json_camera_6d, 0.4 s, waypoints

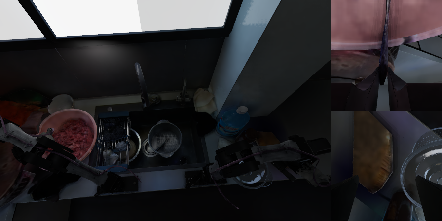R 550 229 801, 45 53 72, -76 65 -1, 87. L -666 240 820, -10 71 70, 69 55 -46, 12. Camera 977, -2 -47 -88
{"right": {"position": [0.550, 0.229, 0.801], "rotation": [0.478, 0.537, -0.695, -0.756, 0.655, -0.015], "gripper": 0.087}, "left": {"position": [-0.666, 0.240, 0.820], "rotation": [0.712, -0.437, 0.550, 0.694, 0.554, -0.459], "gripper": 0.012}}

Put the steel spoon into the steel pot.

{"right": {"position": [0.550, 0.229, 0.801], "rotation": [0.477, 0.535, -0.697, -0.753, 0.658, -0.010], "gripper": 0.087}, "left": {"position": [-0.617, 0.206, 0.758], "rotation": [0.478, -0.623, 0.619, 0.819, 0.571, -0.057], "gripper": 0.000}}
